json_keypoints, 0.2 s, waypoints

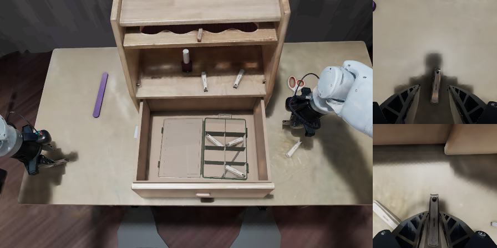R 509 -306 47, 2 18 -98, 100 -4 1, 13. L 382 452 63, 6 -17 -98, -94 -35 0, 39. Camera 150 -9 867, 39 5 -92, 2 -100 -5
{"right": {"points": [507.0, -327.5, 165.0, 492.5, -305.5, 46.8, 525.7, -306.9, 47.1]}, "left": {"points": [374.4, 472.3, 181.1, 354.5, 441.4, 63.1, 409.8, 462.3, 63.1]}}

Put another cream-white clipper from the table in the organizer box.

{"right": {"points": [494.6, -312.0, 220.6, 494.1, -284.7, 103.3, 514.0, -286.8, 104.5]}, "left": {"points": [374.4, 472.3, 181.1, 354.2, 441.1, 63.1, 410.2, 462.4, 63.1]}}
